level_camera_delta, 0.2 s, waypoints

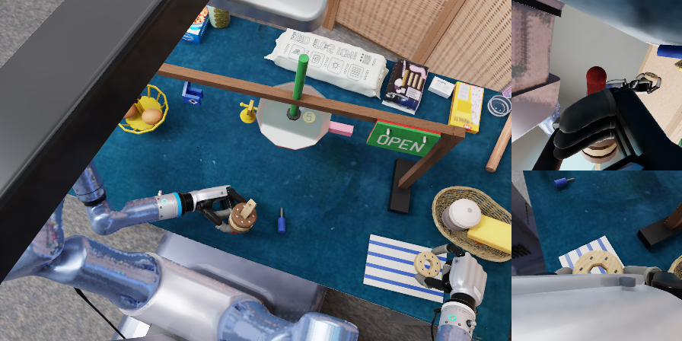R 392 951 121, -52 75 41, 65 4 76, 58, tips -23 68 136, -29 143 136, -29 83 76, -47 87 73, -63 88 64. L -44 983 222, 69 -7 -72, 71 26 66, 19, tips 32 88 131, 37 127 130, 36 85 76, 53 87 71, 70 91 66. Camera 1083, 0 94 35, 100 0 0

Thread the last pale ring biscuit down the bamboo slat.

R440468522502475502454t500500500i500500500 L500500501500501501482t500498501i500500500
